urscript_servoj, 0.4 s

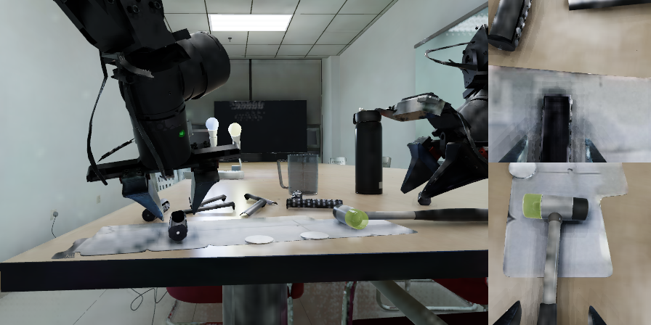R joints -10 130 106 -79 -43 -114, 405 -252 51, -8 71 -70, 99 14 2, 42. L joints -41 105 63 -19 -23 -49, 359 83 29, 58 1 -82, 22 -96 14, 35. Camera -46 -13 97, 100 2 -2, 2 -100 -1
servoj([-0.1688, 2.2762, 1.8452, -1.3795, -0.7490, -1.9892]) # right
rq_move(135) # right
servoj([-0.7121, 1.8352, 1.1001, -0.3281, -0.4033, -0.8620]) # left
rq_move(154) # left

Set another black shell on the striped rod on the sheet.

servoj([-0.1723, 2.2759, 1.8480, -1.4106, -0.7623, -1.9866]) # right
rq_move(134) # right
servoj([-0.6382, 1.7788, 1.1409, -0.3391, -0.2808, -0.5893]) # left
rq_move(152) # left
